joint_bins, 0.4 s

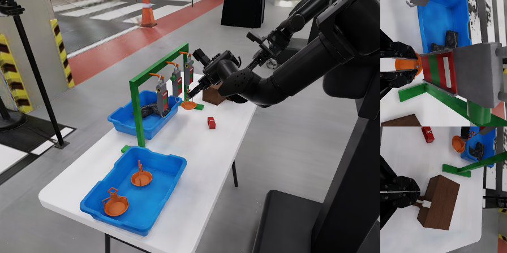R joints -34 -95 72 -131 -93 10 -33, 371 -344 163, 60 6 -80, 9 -100 0, 0. L joints -45 2 -60 -73 75 34 59, 553 -107 128, 65 -11 -75, -17 -98 0, 19. Camera 114 933 721, 32 -76 -57, -92 -39 0

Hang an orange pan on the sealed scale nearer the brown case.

128 128 128 128 128 128 128 0 122 134 109 127 141 112 129 30
